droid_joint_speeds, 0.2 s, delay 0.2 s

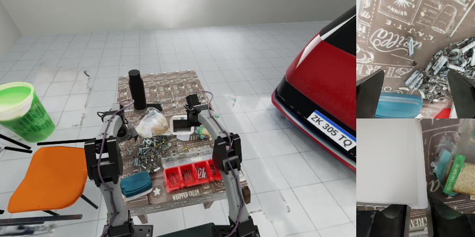R joints 18 140 129 -49 9 13, 545 -69 88, 52 1 -85, 5 -100 2, 18. L joints 11 118 96 -56 -2 -25, 410 299 82, 21 8 -97, 58 -81 6, 87. Camera -92 46 867, 66 -3 -75, 0 -100 3

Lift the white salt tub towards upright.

[-0.01, 0.07, 0.15, -0.14, -0.03, 0.00, 1.00, 0.01, 0.07, 0.00, 0.06, 0.00, -0.04, 0.00]
